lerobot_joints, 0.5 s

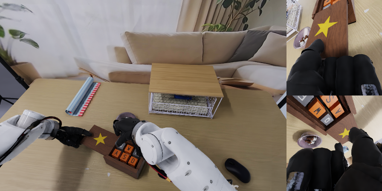R joints -72 -71 44 -108 -51 22 39, 400 80 162, -20 69 -70, -98 -11 17, 31, tips -2 -124 208, 9 -161 201, -20 -127 106, -7 -125 94, 13 -116 90. L joints 53 -42 -34 -60 -48 39 -38, 470 229 69, 21 -98 -4, 1 4 -100, 8, tips -7 145 202, 7 154 193, -19 130 106, -5 129 94, 12 123 88. Camera 93 -24 719, 70 1 -72, 1 -100 -1
{"right_j1.pos": -72.3, "right_j2.pos": -71.0, "right_j3.pos": 44.2, "right_j4.pos": -108.2, "right_j5.pos": -50.6, "right_j6.pos": 22.3, "right_j7.pos": 38.5, "right_grip.pos": 32, "right_thumb_x.pos": -1.6, "right_thumb_y.pos": -124.4, "right_thumb_z.pos": 208.3, "right_index_x.pos": 9.2, "right_index_y.pos": -160.6, "right_index_z.pos": 200.7, "right_middle_x.pos": -20.3, "right_middle_y.pos": -127.3, "right_middle_z.pos": 106.3, "right_ring_x.pos": -6.6, "right_ring_y.pos": -125.1, "right_ring_z.pos": 94.5, "right_little_x.pos": 13.5, "right_little_y.pos": -116.0, "right_little_z.pos": 89.8, "left_j1.pos": 52.7, "left_j2.pos": -41.9, "left_j3.pos": -33.9, "left_j4.pos": -59.7, "left_j5.pos": -48.3, "left_j6.pos": 38.7, "left_j7.pos": -37.6, "left_grip.pos": 9, "left_thumb_x.pos": -7.1, "left_thumb_y.pos": 144.9, "left_thumb_z.pos": 202.0, "left_index_x.pos": 6.7, "left_index_y.pos": 153.6, "left_index_z.pos": 192.7, "left_middle_x.pos": -19.2, "left_middle_y.pos": 130.0, "left_middle_z.pos": 105.5, "left_ring_x.pos": -4.6, "left_ring_y.pos": 128.6, "left_ring_z.pos": 94.2, "left_little_x.pos": 12.0, "left_little_y.pos": 122.7, "left_little_z.pos": 87.7}

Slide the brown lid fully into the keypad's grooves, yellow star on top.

{"right_j1.pos": -72.3, "right_j2.pos": -71.0, "right_j3.pos": 44.2, "right_j4.pos": -108.2, "right_j5.pos": -50.6, "right_j6.pos": 22.3, "right_j7.pos": 38.5, "right_grip.pos": 35, "right_thumb_x.pos": -1.2, "right_thumb_y.pos": -124.7, "right_thumb_z.pos": 208.2, "right_index_x.pos": 9.2, "right_index_y.pos": -160.5, "right_index_z.pos": 200.7, "right_middle_x.pos": -20.3, "right_middle_y.pos": -127.4, "right_middle_z.pos": 106.3, "right_ring_x.pos": -6.7, "right_ring_y.pos": -125.3, "right_ring_z.pos": 94.4, "right_little_x.pos": 13.5, "right_little_y.pos": -116.0, "right_little_z.pos": 89.8, "left_j1.pos": 54.3, "left_j2.pos": -41.6, "left_j3.pos": -34.8, "left_j4.pos": -62.4, "left_j5.pos": -49.6, "left_j6.pos": 39.4, "left_j7.pos": -35.5, "left_grip.pos": 0, "left_thumb_x.pos": -7.2, "left_thumb_y.pos": 145.7, "left_thumb_z.pos": 201.7, "left_index_x.pos": 6.8, "left_index_y.pos": 153.4, "left_index_z.pos": 192.6, "left_middle_x.pos": -19.2, "left_middle_y.pos": 130.0, "left_middle_z.pos": 105.5, "left_ring_x.pos": -4.6, "left_ring_y.pos": 128.6, "left_ring_z.pos": 94.2, "left_little_x.pos": 12.0, "left_little_y.pos": 122.7, "left_little_z.pos": 87.7}
